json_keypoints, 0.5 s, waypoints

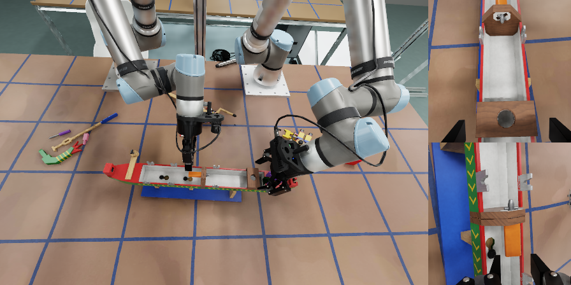R 587 -24 157, 60 -2 -80, 80 -6 60, 34. L 621 201 150, -3 -50 -86, -100 6 0, 85. Camera 816 17 706, -50 7 -86, 2 100 6
{"right": {"points": [514.6, -21.2, 252.2, 565.7, -22.6, 140.4, 608.3, -25.6, 172.7]}, "left": {"points": [624.2, 261.2, 254.0, 568.1, 204.0, 150.4, 673.0, 197.9, 150.2]}}

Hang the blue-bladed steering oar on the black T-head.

{"right": {"points": [513.9, -21.1, 253.1, 564.9, -22.5, 141.3, 607.2, -25.6, 173.3]}, "left": {"points": [623.8, 263.6, 256.7, 568.0, 206.5, 152.9, 673.0, 200.4, 153.0]}}
